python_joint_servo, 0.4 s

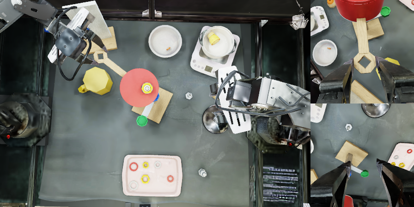R joints -13 -17 12 1 91 155, 58 -187 269, 1 6 -100, -97 -22 -2, 41. L joints 49 -8 12 -40 75 96, 183 135 267, -29 -59 -75, -78 60 -17, 36. Camera 3 -17 860, 9 -1 -100, 3 -100 1
right.servo_j([-0.225, -0.292, 0.205, 0.012, 1.585, 2.710])
right.gripper.move(0.041)
left.servo_j([0.853, -0.144, 0.213, -0.706, 1.309, 1.678])
left.gripper.move(0.036)

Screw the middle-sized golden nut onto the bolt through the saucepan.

right.servo_j([-0.226, -0.271, 0.206, 0.014, 1.586, 2.709])
right.gripper.move(0.042)
left.servo_j([0.755, -0.176, 0.047, -0.190, 1.336, 1.761])
left.gripper.move(0.000)
